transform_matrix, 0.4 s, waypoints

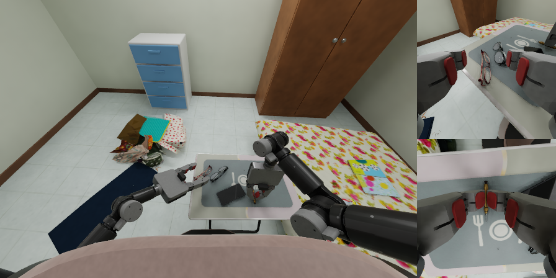R 345 -257 19, -18 3 -98, 12 99 1, 10. L 469 43 74, 57 -66 -50, -77 -64 -3, 100. Base. Camera 78 2 829, 65 -1 -76, -1 -100 0
right matrix: -0.976 0.122 -0.183 0.345 0.118 0.992 0.033 -0.257 0.185 0.010 -0.983 0.019; gripper: 0.010
left matrix: 0.300 -0.768 0.566 0.469 -0.401 -0.640 -0.656 0.043 0.866 -0.030 -0.500 0.074; gripper: 0.100
base: 0.000 0.000 0.000

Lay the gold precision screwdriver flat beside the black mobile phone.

right matrix: -0.976 0.122 -0.183 0.346 0.118 0.992 0.033 -0.257 0.185 0.010 -0.983 0.018
left matrix: 0.298 -0.769 0.565 0.468 -0.402 -0.638 -0.656 0.043 0.866 -0.032 -0.500 0.074
base: 0.000 0.000 -0.001
